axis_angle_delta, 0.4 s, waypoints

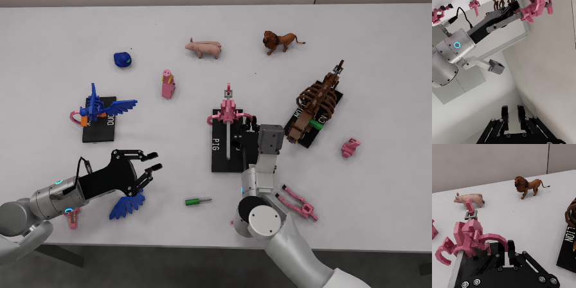R 561 -87 68, 98 -1 -19, -3 -99 -13, 5. L 421 106 185, 32 -94 11, 89 34 29, 15. Camera 156 -5 848, 41 0 -91, -3 -100 -1

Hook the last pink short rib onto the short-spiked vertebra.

right position: 0.0 0.2 -0.7; rotation: 1.00 0.03 0.01 7.0; gripper: 0.0
left position: 0.0 0.0 0.0; rotation: 0.55 0.17 0.82 0.1; gripper: 1.4
